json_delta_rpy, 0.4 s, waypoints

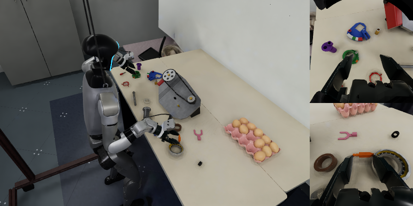R 283 -238 28, 78 -39 -48, -45 -89 0, 45. L 251 333 83, 69 -18 -70, -24 -97 1, 66. Camera -68 -805 863, 28 68 -67, 93 -38 0

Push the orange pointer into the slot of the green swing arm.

{"right": {"position": {"x": -5.1, "y": 8.9, "z": -13.8}, "rotation": {"roll": 1.3, "pitch": 2.8, "yaw": 1.4}, "grip": 0.74}, "left": {"position": {"x": -0.1, "y": -0.1, "z": -0.1}, "rotation": {"roll": -0.1, "pitch": -0.2, "yaw": -0.2}}}
